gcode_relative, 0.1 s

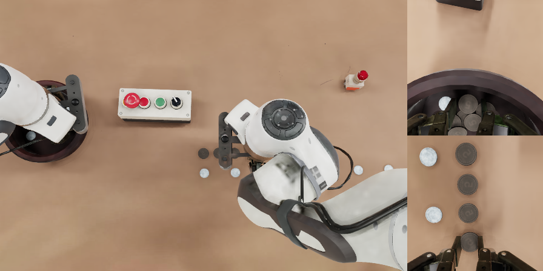R 390 -252 17, 0 -1 -100, 100 3 0, 27. L 458 217 35, 5 1 -100, -98 -20 -5, 38. Camera 267 -113 892, 18 -2 -98, 2 -100 2

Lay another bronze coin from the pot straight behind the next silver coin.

T1 G91 G1 X0.0 Y0.0 Z0.0 A0.0 B0.0 C0.0 S4.0
T2 G91 G1 X0.7 Y-0.7 Z0.4 A-0.3 B-0.1 C0.0 S34.3
